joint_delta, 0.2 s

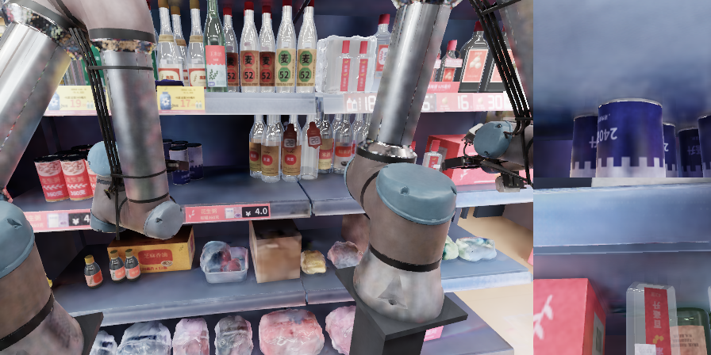R joints -14 -84 141 -140 -26 -97, 280 -726 -207, 89 -17 -42, 19 98 0, 87. L joints 48 -54 144 -248 -69 -8, 540 129 -220, 89 -30 -34, 32 95 0, 88. Camera -330 35 30, 91 -24 -33, -25 -97 0

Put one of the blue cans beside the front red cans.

R500500500500500500501 L510519424542516503500
